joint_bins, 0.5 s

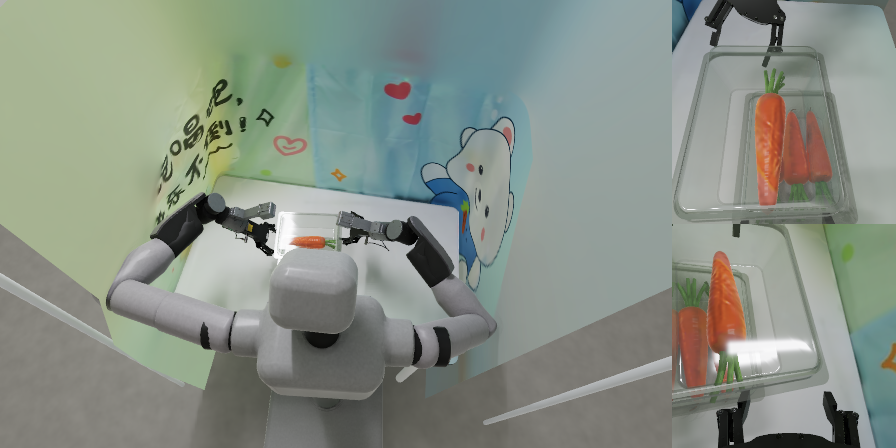R joints 26 41 -37 -112 1 38 49, 436 -33 156, 38 62 -69, 92 -20 32, 70. L joints -69 74 86 -101 -38 11 -61, 372 199 143, 2 -63 -78, -100 -3 0, 70. Camera -194 -33 1319, 48 3 -87, 7 -100 1

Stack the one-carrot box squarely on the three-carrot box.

117 133 132 113 131 137 125 255 131 140 129 114 128 127 132 255
